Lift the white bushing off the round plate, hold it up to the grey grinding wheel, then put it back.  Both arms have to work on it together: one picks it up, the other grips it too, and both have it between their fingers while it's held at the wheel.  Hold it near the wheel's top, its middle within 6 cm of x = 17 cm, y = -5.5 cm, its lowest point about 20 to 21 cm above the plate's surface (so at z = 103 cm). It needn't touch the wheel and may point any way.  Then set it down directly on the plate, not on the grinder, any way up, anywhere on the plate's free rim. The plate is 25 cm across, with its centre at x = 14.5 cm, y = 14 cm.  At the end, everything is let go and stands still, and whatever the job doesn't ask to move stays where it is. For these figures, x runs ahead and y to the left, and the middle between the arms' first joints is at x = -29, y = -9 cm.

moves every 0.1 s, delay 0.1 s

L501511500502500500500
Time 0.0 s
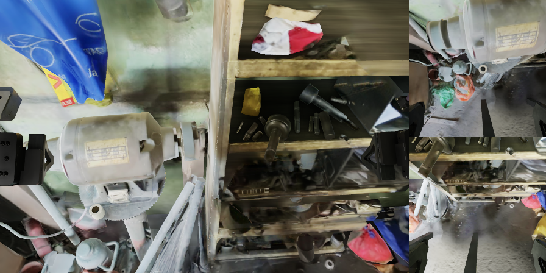C555 R582601312496589545600501506090 L431600307499588548600500501090

L502522501504499500500
L503534501507499501492
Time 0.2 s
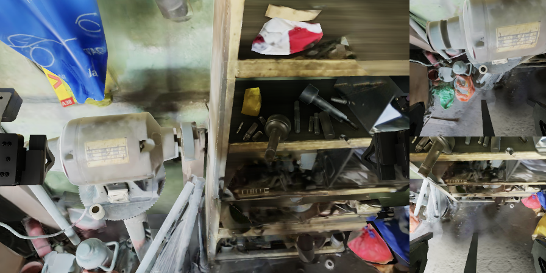C555 R582601312496589545600501506090 L431604306499588547600500501090

L503535504511498501492
L503533508513498502495
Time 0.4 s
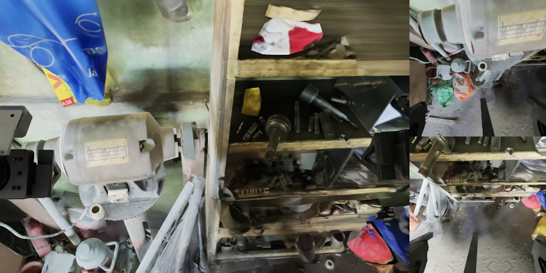C555 R582601312496589545600501506090 L432612304499588548600500501083

L502531512515497502494
L501531514515497502494
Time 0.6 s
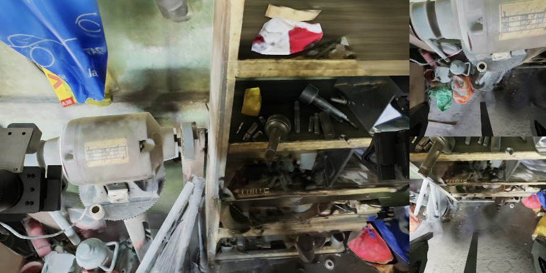C555 R582601312496589545600501506090 L433621304499585552600500502079

L500531514515497502500
L500531514515497502494
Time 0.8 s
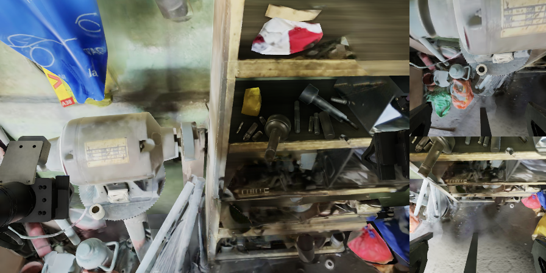C555 R582601312496589545600501506090 L433627304498584555600501503077

L500530515516497502494
L500530514516497502500
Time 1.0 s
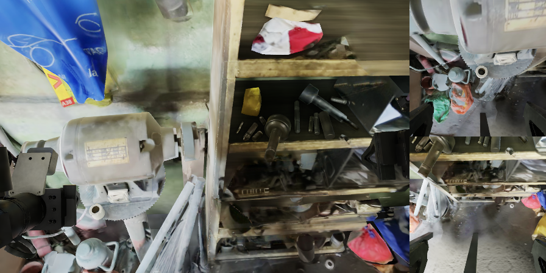C555 R582601312496589545600501506090 L434635304497581558600501504072

L499529515516497502495
L499528516516497502495
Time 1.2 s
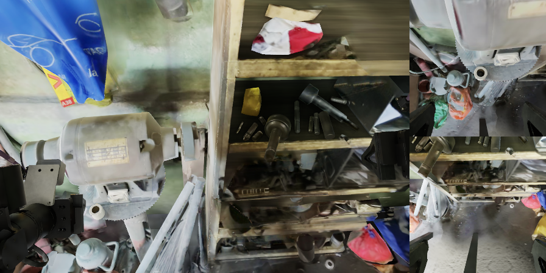C555 R582601312496589545600501506090 L435642304497579561600501504070

L499527516516497501500
L499527517516497501495
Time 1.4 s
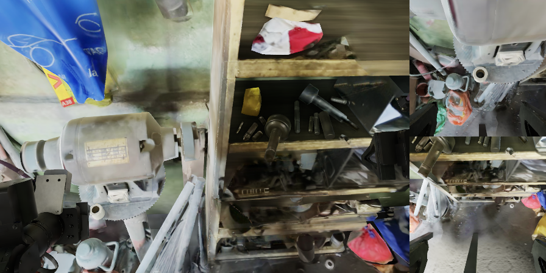C555 R582601312496589545600501506090 L435650304496576564600501505068

L499528517515497501495
L500528517515497502500
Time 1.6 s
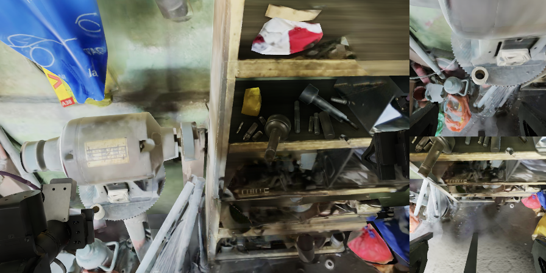C555 R582601312496589545600501506090 L435657305496574567600500506064

L499527518515497502495
L498522519516498502495
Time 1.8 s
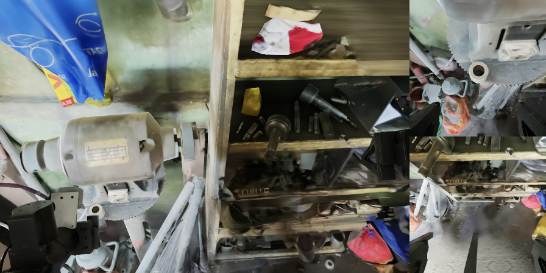C555 R582601312496589545600501506090 L436666304495574567600501507062

L496516520516498502500
L496505521517498502500
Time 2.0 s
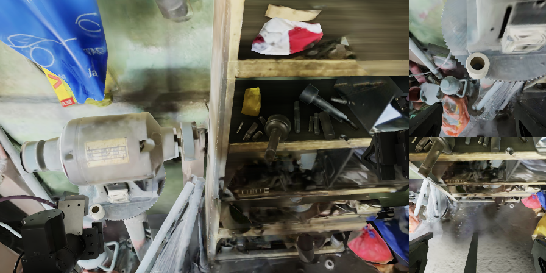C555 R582601312496589545600501506090 L436673304495573568600500507059

L496498522517498502500
L497495521516498502500
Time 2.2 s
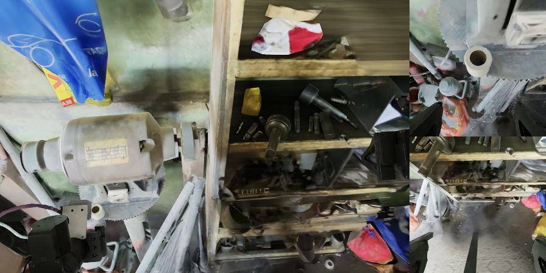C555 R582601312496589545600501506090 L436676305494571570600501508059

L498496518514499502500
L498496514512499501500
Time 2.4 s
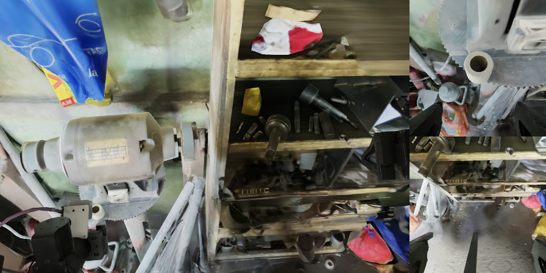C555 R582601312496589545600501506090 L436678307493568573600501508059

L498495512510499501500
L498495511509499501500
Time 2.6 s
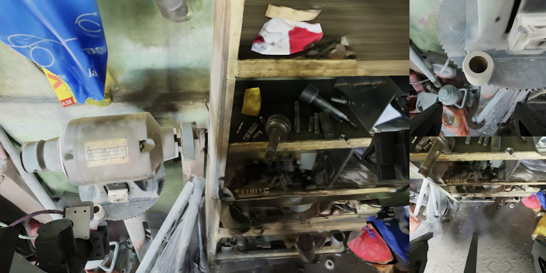C555 R582601312496589545600501506090 L436679308493566575600501508059

L499497509508499500500
L499500506506499500500
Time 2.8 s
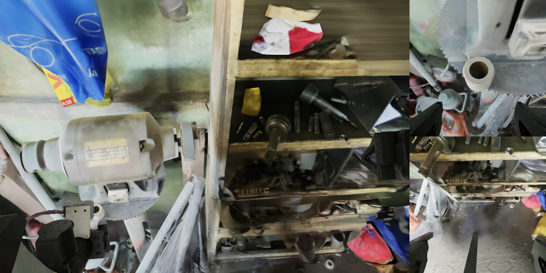C555 R582601312496589545600501506090 L435680309493565576600501508059

L500500505505499500500
L500497505505499500500
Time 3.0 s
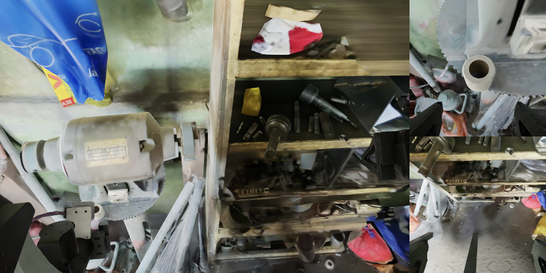C555 R582601312496589545600501506090 L435681309493564577600501509059

L500496504504499500500
L500495503504499500500
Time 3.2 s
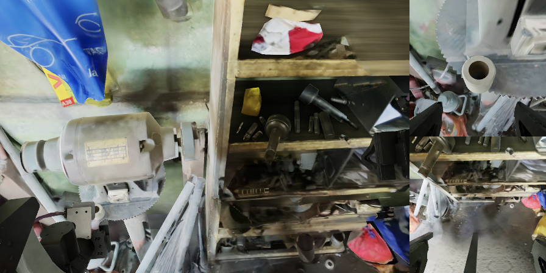C555 R582601312496589545600501506090 L435681309493563578600501509059

L500496502
hold
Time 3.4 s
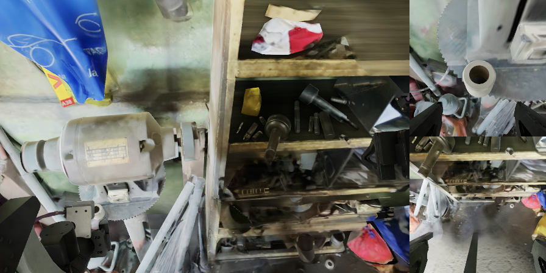C555 R582601312496589545600501506090 L435680310492561579600501509059

hold
hold
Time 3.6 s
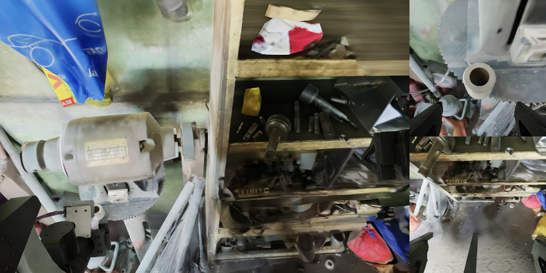C555 R582601312496589545600501506090 L435680310492561579600501509059

hold
hold
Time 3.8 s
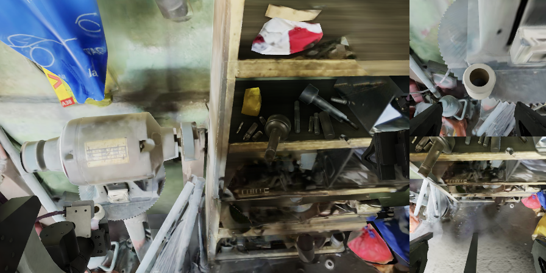C555 R582601312496589545600501506090 L435680310492561579600501509059

hold
hold
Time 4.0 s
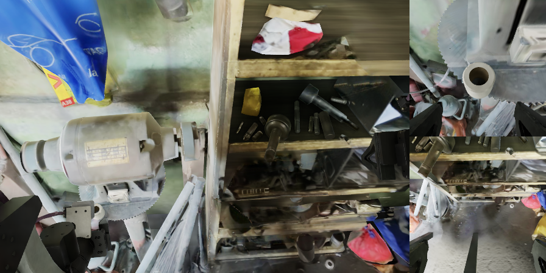C555 R582601312496589545600501506090 L435680310492561579600501509059

hold
hold
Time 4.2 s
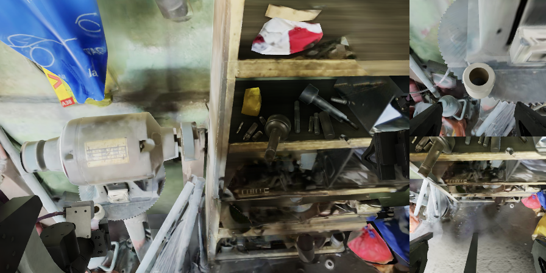C555 R582601312496589545600501506090 L435680310492561579600501510059

hold
R496501500502497500500 L499506507
R492502500505495499500 L498510515
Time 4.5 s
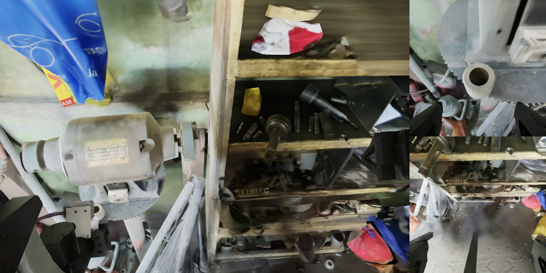C555 R582601312496589545600501506090 L435680310492561579600500510059

R485503500509489499500 L497512521
R478500500514485498500 L497509524503500501500
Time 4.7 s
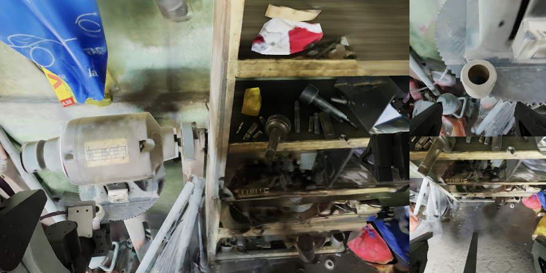C555 R580604311495588547599500511090 L435684313492562578600500509059

R475497502517482498493 L497506520504500501500
R472497505519480498493 L498506517503500500500
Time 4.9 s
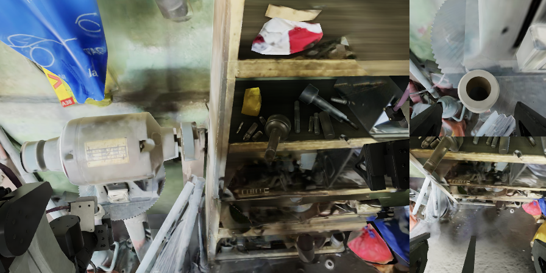C555 R577605310493586551599498517087 L435686315492562578600501509059

R472498508519480498493 L498501514503500500494
R471499510520479498500 L498499512503500500494
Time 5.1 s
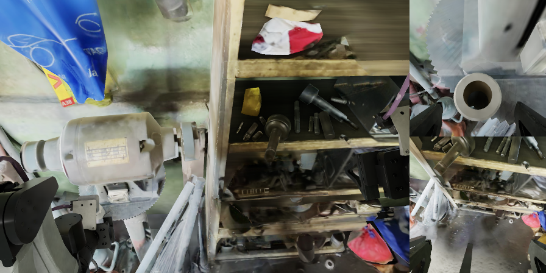C555 R573606310489582556597496526082 L435687317492561579600501509057

R471498511520479498495 L499498507502500500461
R470496512521480498500 L499500504501500500464
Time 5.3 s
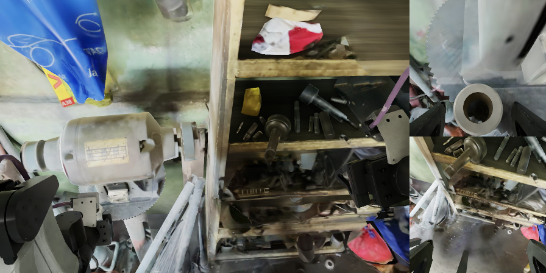C555 R569608311484578560593492535080 L435687318492560579600500510037

R470495513521480498495 L499499503501500500481
R469495513522480498500 L499499503501500500486
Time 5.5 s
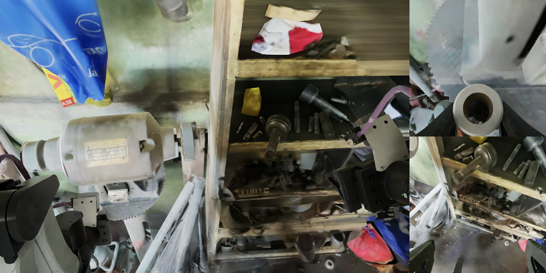C555 R565609312479574564590488543077 L435687318492560579600500510032

R469496513522480498495 L499499503501500500486
R468496513522479498500 L499499503501500500486
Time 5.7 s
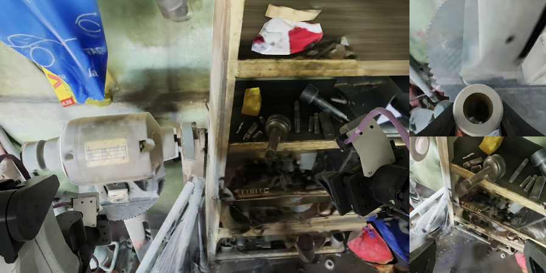C555 R560612313474569567585483550074 L435687318492560579600500510032

R468495514522479499495 L500494499
R468494514522479499500 L501488496
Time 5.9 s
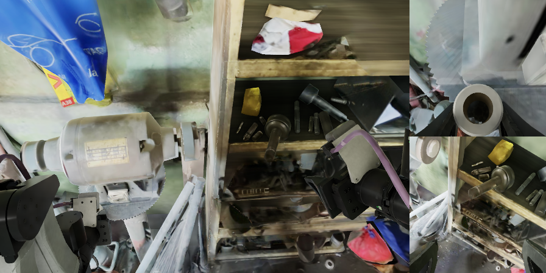C555 R556614314468565569579478557071 L435687318492560579600500510032

R468493514522480499495 L503475490500501500490
R467492513523480499500 L505462488500503500490
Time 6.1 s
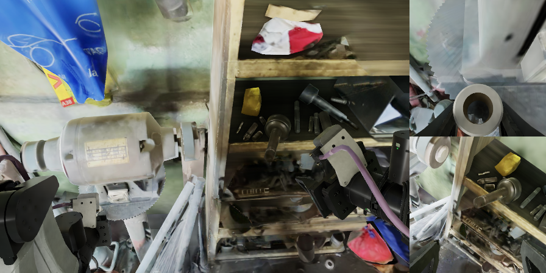C555 R552616316462560570573474562068 L435685316492561579600500510032

R475489511519485500500 L505469491
R478489510518486500500 L508474490496504499490
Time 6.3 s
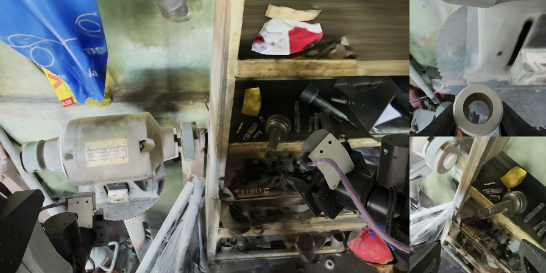C555 R548617317457556571568468566067 L435674317492555583600501510032

R479489510517487500500 L513483484490506498490
R476494509516485500500 L517476481488508497490
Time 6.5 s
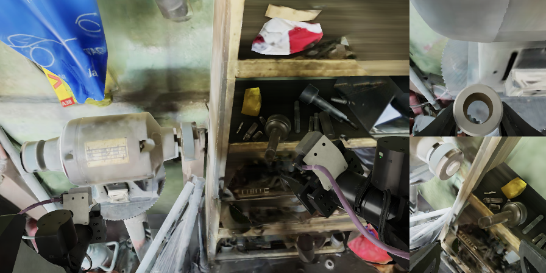C555 R545617319452550572563462568067 L436667316493555583600500508032

R475498509515485500495 L522473484488511497490
R475497509515485500495 L526480485484513496490
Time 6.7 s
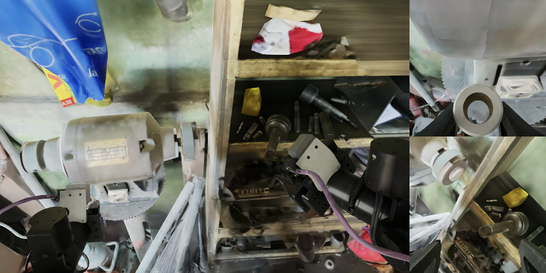C555 R543618320449548571559460570065 L438661315496554584600500505032

R475496509516485500500 L529484486482514496490
R475495509516485500500 L532484487481515496490
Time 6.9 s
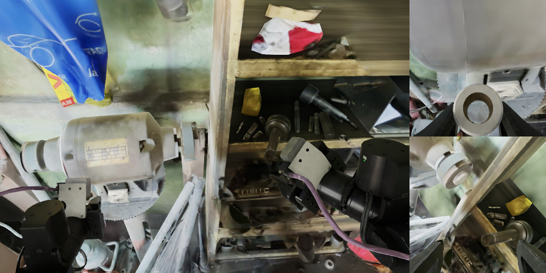C555 R540620321445545570555456571063 L442656315501558581600498499032

R475495509516485500500 L534481489482516496490
R475495509516485500500 L535479492484516496490
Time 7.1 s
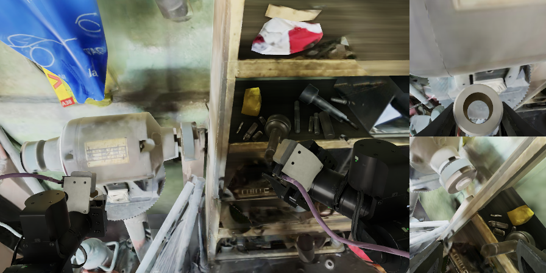C555 R537621322441543569550452572063 L446652315508563577600497493032

R474495509517484500494 L536478494485517496490
R474496508517484500494 L538476496486517496490
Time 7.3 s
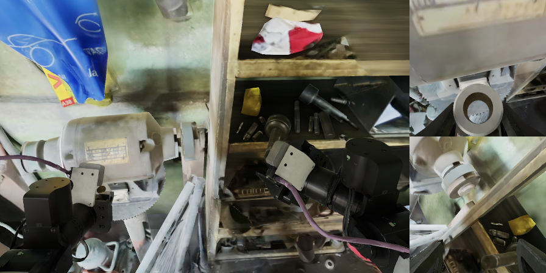C555 R534622324437540567544448573060 L452648315514568572599494486032

R475496507517485500500 L536477498487517496490
R475496507517484500500 L537479500487517496490
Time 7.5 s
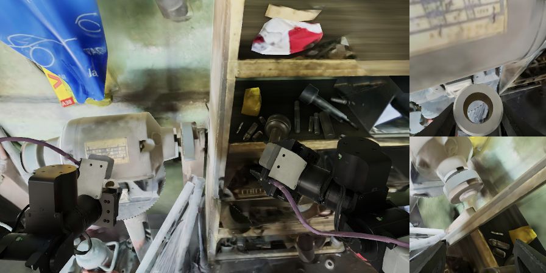C555 R530624326433537564539444573057 L457643316521571567597492478032

R474496508517484500500 L537480501487517496490
R476496508516485500500 L536481501489516496490
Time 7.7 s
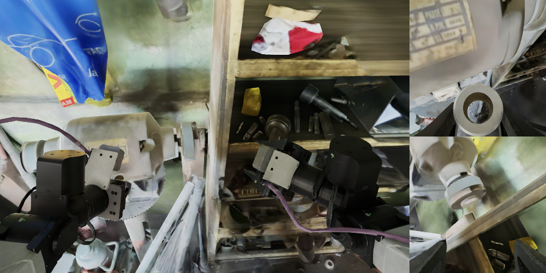C555 R527625327429534562534440572057 L463641318527574561595489471032

R476496508516485501500 L537480503490517495490
R475494508517484501500 L538480505490517495490
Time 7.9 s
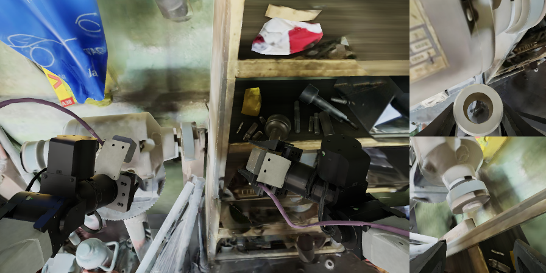C555 R524628328426532558528436572057 L468638319532576556593486465032

R476492509517484501500 L537481506490517495490
R475491510518484501494 L538481509491517495490
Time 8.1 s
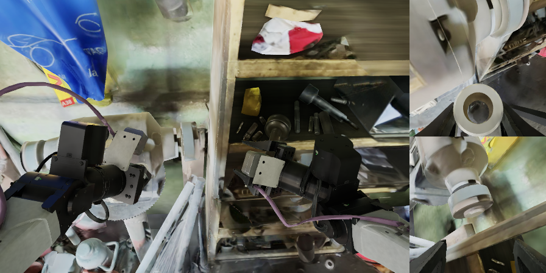C555 R522631330422531554523433571057 L474636322538578550590483459032

R475487512519484501494 L538483510490517495490
R475487512519485501500 L539484512490517495490
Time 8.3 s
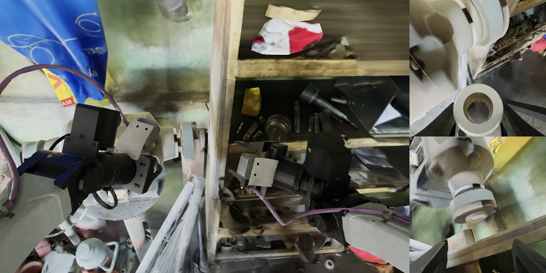C555 R519632332419528551518429568052 L480634325542579544586479454032

R476490511518485501500 L537488515491516495490
R478491510517485501500 L533491515491515495490
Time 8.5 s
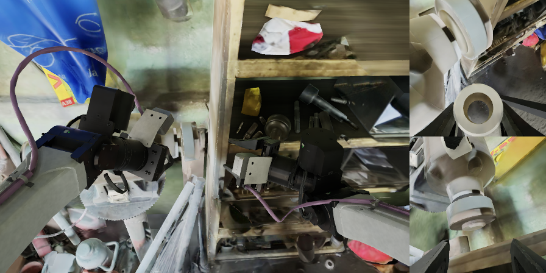C555 R516632334416526547513425565052 L486632330547580537582476449032

R480492509515486501500 L528493513492513496490
R483491508513488501500 L524493510493512496490
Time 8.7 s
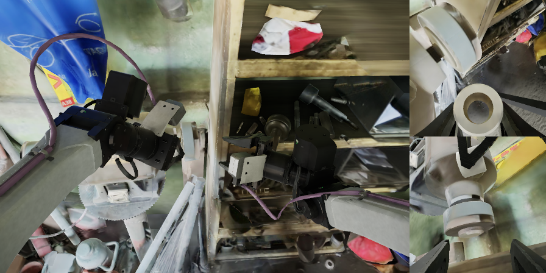C555 R513633336413524544509421561052 L490632334549581532579473445032

R487490504510491501500 L516493500495509497490
R489492503509492501500 L511495500496507497490
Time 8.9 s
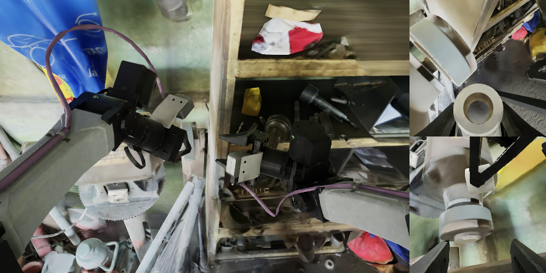C555 R512633337412522541507419558052 L493632336551581528577471443032

R490493503508493501500 L508497500497506497490
R490495504507493501500 L508497505498505497490
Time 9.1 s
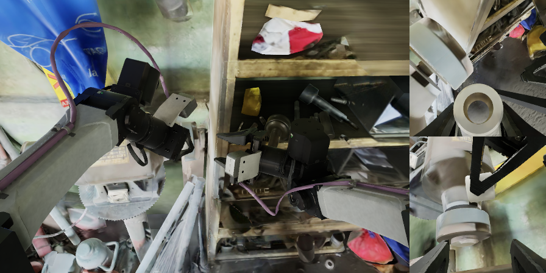C555 R511633337410521539505417556052 L494633337552581526576470442032

R490495504506494501500 L507498505498505497490
R491494503506494501500 L506496504498505498490
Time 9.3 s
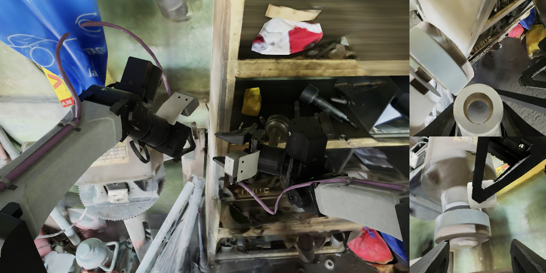C555 R510633338410521538504417555052 L495634338552581525576470442032

R491494503505494501500 L505494504499505498490
R492495503505494501500 L505494503499504498490
